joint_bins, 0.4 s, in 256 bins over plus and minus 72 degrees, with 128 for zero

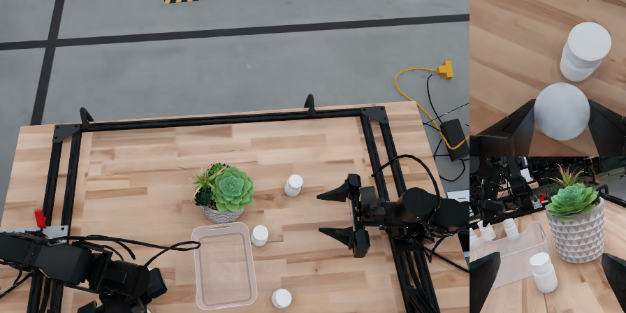R joints -7 10 1 -2 0 15, 30 -219 160, 13 98 -14, 96 -16 -24, 80. L joints -16 80 40 -27 27 41, -159 215 81, -51 -22 -83, -42 91 1, 36. Camera -170 -5 962, 40 -3 -91, -7 -100 0

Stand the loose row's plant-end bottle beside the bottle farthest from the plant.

128 128 128 128 128 128 255 126 129 127 130 127 126 81
